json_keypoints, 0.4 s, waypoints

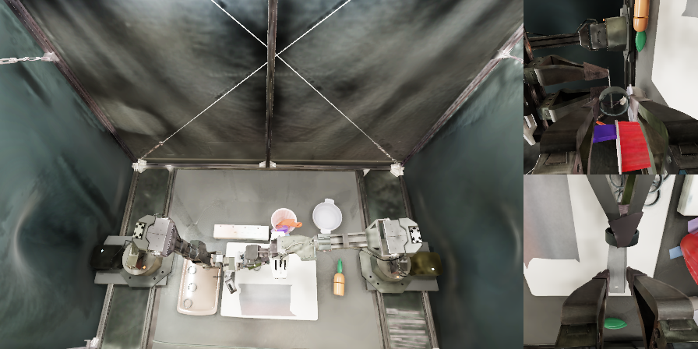R -11 -48 127, -1 1 -100, 100 2 -1, 17. L -9 0 114, -1 -100 -2, 1 2 -100, 30. Camera -219 15 1234, 45 1 -89, 2 -100 0
{"right": {"points": [-9.5, -48.6, 247.4, -29.4, -48.3, 127.6, 7.9, -47.5, 127.2]}, "left": {"points": [-8.0, 120.2, 116.2, -9.1, 0.7, 88.3, -9.6, -0.4, 138.7]}}

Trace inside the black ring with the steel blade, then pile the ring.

{"right": {"points": [-8.3, -87.3, 240.5, -19.1, -88.8, 120.5, 0.8, -87.9, 120.4]}, "left": {"points": [-6.6, 121.2, 117.5, -6.9, 2.1, 94.6, -6.8, 0.5, 128.8]}}
